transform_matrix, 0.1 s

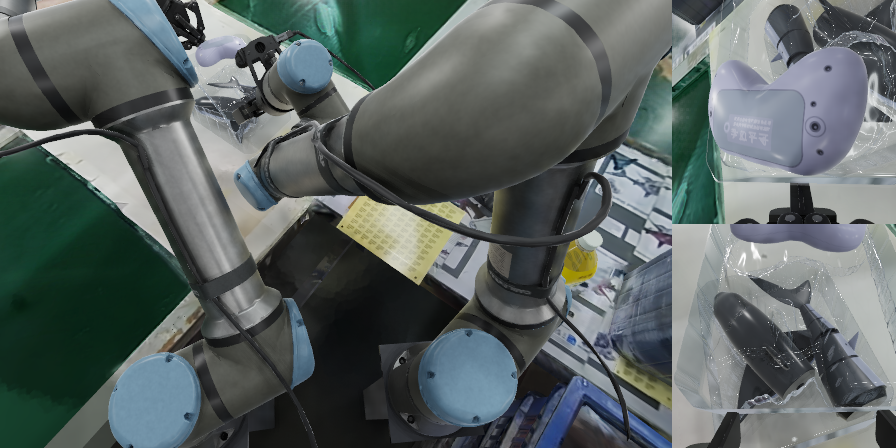R 583 84 103, 52 32 -79, 53 -85 1, 88. L 768 206 107, -10 -68 -72, -45 68 -58, 0. Camera -39 -5 776, 44 -6 -90, -8 -100 3
right matrix: 0.669 0.535 0.517 0.583 0.429 -0.845 0.319 0.084 0.607 0.009 -0.794 0.103; gripper: 0.088
left matrix: -0.887 -0.452 -0.097 0.768 -0.272 0.679 -0.682 0.206 0.374 -0.579 -0.725 0.107; gripper: 0.000

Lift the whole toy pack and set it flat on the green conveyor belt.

right matrix: 0.657 0.547 0.518 0.583 0.435 -0.837 0.331 0.083 0.615 0.008 -0.788 0.105
left matrix: -0.882 -0.462 -0.088 0.765 -0.282 0.669 -0.688 0.205 0.377 -0.583 -0.720 0.106
